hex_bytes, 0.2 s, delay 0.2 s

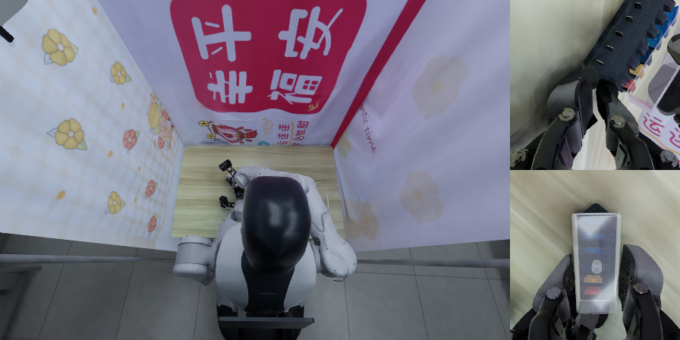R -138 1247 459, -36 88 31, 74 8 67, 41. L -106 1290 410, -15 63 76, -11 -78 62, 0. Camera 1303, -1 92 38, 100 1 0

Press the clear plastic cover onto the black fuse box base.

7E580581F800800800D8B800800800800800800FFF
